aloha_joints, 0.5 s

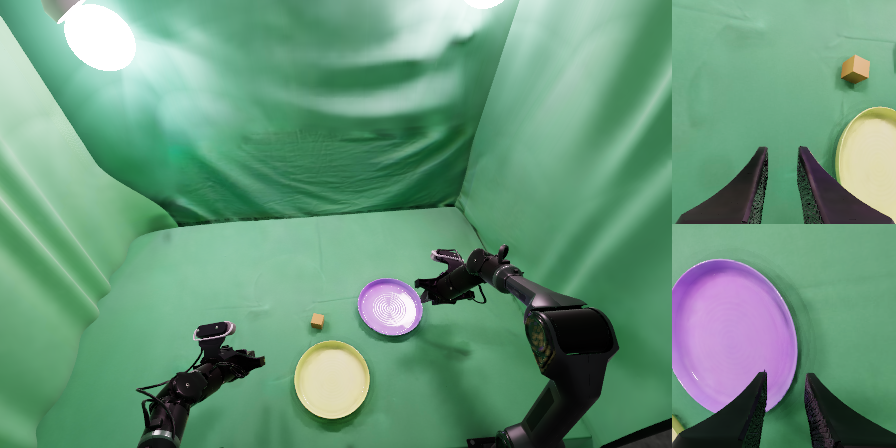R joints -1 100 -62 29 46 -13, 359 -225 83, 20 32 -92, -7 -94 -34, 27. L joints 8 51 -19 -42 34 33, 215 248 108, 55 -30 -78, -6 -95 31, 21. Camera -108 45 879, 69 -3 -72, -5 -100 -1
[0.144, 0.894, -0.332, -0.741, 0.588, 0.569, 0.21, -0.025, 1.754, -1.077, 0.502, 0.795, -0.225, 0.27]

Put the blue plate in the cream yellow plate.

[0.144, 0.894, -0.332, -0.741, 0.588, 0.569, 0.22, -0.006, 1.886, -1.044, 0.597, 0.647, -0.333, 0.27]
